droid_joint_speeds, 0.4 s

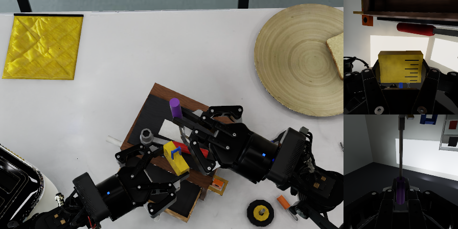R joints 25 -35 46 103 -123 -11 18, 384 -22 352, 50 86 13, -87 50 2, 15. L joints -18 23 -31 -80 131 23 -21, 347 -12 204, 50 -87 -5, 86 50 -10, 65. Camera 101 5 1175, 33 -1 -94, -3 -100 0

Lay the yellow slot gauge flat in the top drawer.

[-0.03, -0.34, 0.02, 0.00, 0.16, 0.26, 0.10, 1.00, -0.15, 0.22, 0.00, -0.21, -0.30, -0.58, -0.06, 0.72]
